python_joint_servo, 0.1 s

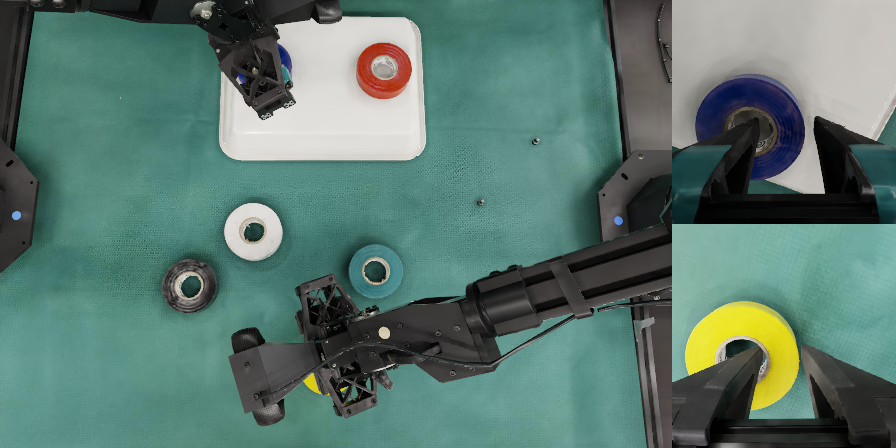R joints 19 29 5 -1 42 0, -162 0 26, -7 23 -97, 94 33 1, 22. L joints 24 15 18 0 42 0, 181 71 63, 10 -23 -97, -91 -41 0, 39. Camera -131 3 678, 19 -3 -98, 1 -100 3
right.servo_j([0.334, 0.507, 0.083, -0.011, 0.727, -0.002])
right.gripper.move(0.022)
left.servo_j([0.425, 0.257, 0.320, -0.003, 0.730, 0.004])
left.gripper.move(0.039)

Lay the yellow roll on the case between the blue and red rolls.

right.servo_j([0.316, 0.373, 0.172, -0.019, 0.754, 0.036])
right.gripper.move(0.009)
left.servo_j([0.423, 0.193, 0.330, 0.001, 0.725, 0.001])
left.gripper.move(0.040)
